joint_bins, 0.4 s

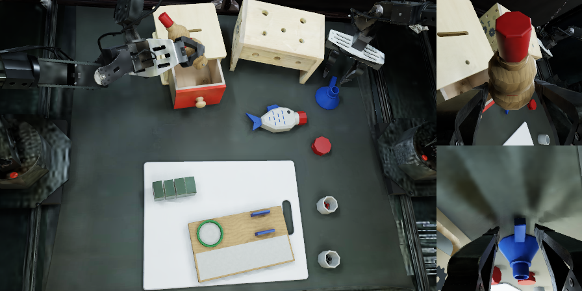R joints -63 9 36 16 53 43, 230 -289 18, -22 12 -97, -43 -90 -2, 41. L joints 19 -22 55 -54 -19 -9, 172 118 198, 52 -76 -38, -28 -58 77, 52. Camera -252 200 863, 32 -18 -93, -6 -98 17

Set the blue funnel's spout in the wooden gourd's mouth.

128 128 127 127 129 129 164 140 108 127 103 180 113 162
